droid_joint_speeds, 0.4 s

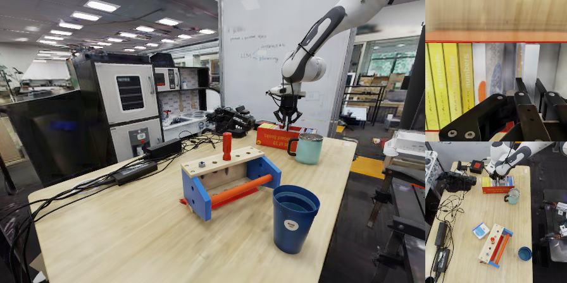R joints -28 38 2 -104 -2 142 -122, 577 -286 95, -2 0 -100, -99 -10 2, 14. Camera 313 604 342, 60 -72 -34, -77 -64 -1

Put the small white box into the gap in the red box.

[-0.02, 0.00, 0.02, 0.01, -0.02, 0.00, 0.01, 1.00]
